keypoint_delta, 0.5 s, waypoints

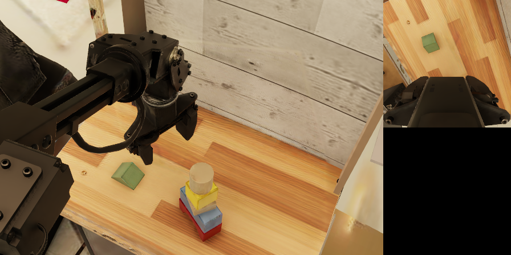R -34 523 334, -1 100 0, 78 0 62, 50. Camera 636, 0 83 56, 100 0 0

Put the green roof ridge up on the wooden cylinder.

R443552511514501481488500517
